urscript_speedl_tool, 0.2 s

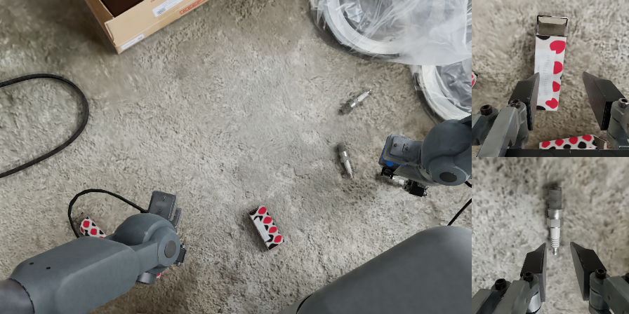R 339 1428 205, 0 100 0, 30 0 96, 24. L -135 1426 62, 1 100 0, 97 0 -24, 41. Camera 1476, 0 99 17, 100 0 0

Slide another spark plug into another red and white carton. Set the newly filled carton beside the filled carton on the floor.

speedl(in_tool([-0.001, 0.000, 0.002, 0.00, 0.00, 0.12]), a=5) # right
rq_move(195) # right
speedl(in_tool([-0.011, -0.023, 0.000, -0.01, 0.01, 0.20]), a=5) # left
rq_move(155) # left
